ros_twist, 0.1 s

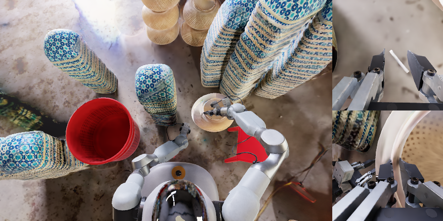R 562 -195 217, 18 58 -80, 42 -78 -47, 10. L 499 -63 33, 61 -16 -78, -26 -97 0, 29. Camera 177 12 1507, 29 7 -95, 4 -100 -6

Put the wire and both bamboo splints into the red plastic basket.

right_twist: {linear: {x: 0.000, y: 0.000, z: 0.000}, angular: {x: 0.00, y: 0.00, z: 0.00}}
right_gripper: {position: 0.000}
left_twist: {linear: {x: -0.001, y: 0.008, z: -0.025}, angular: {x: 0.00, y: 0.00, z: 0.00}}
left_gripper: {position: 0.030}
